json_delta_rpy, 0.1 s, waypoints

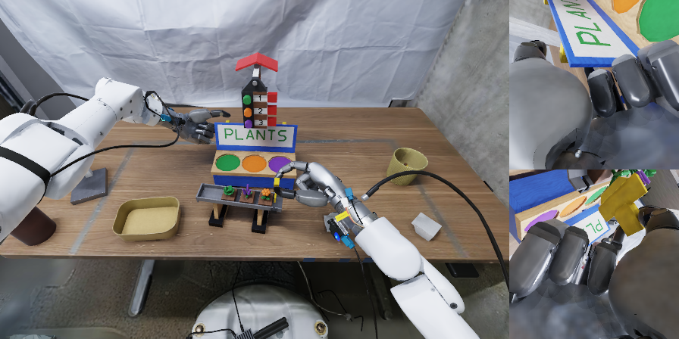R 410 -24 176, 13 87 -47, -99 14 -1, 20, tips -67 -150 218, -67 -179 219, -31 -144 124, -10 -148 122, 4 -150 110. L 670 125 158, -8 -100 -1, 24 -1 -97, 56, tips -59 129 228, -56 196 230, -23 144 133, -4 147 129, 10 155 118. Camera 42 15 612, 69 3 -73, 3 -100 -1

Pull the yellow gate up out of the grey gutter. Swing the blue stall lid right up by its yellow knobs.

{"right": {"position": {"x": 0.9, "y": 0.2, "z": 0.0}, "rotation": {"roll": 0.3, "pitch": -0.1, "yaw": 0.2}, "grip": 0.14, "thumb": {"thumb_x": -0.3, "thumb_y": 0.5, "thumb_z": 0.2}, "index": {"index_x": -0.2, "index_y": -0.4, "index_z": 0.1}, "middle": {"middle_x": 0.0, "middle_y": 0.1, "middle_z": 0.1}}, "left": {"position": {"x": -4.1, "y": 1.9, "z": 0.0}, "rotation": {"roll": -0.6, "pitch": -2.8, "yaw": 1.5}, "grip": 0.62, "thumb": {"thumb_x": 0.1, "thumb_y": 0.1, "thumb_z": 0.0}, "index": {"index_x": 0.1, "index_y": -0.2, "index_z": 0.0}, "middle": {"middle_x": 0.1, "middle_y": -0.1, "middle_z": 0.2}}}
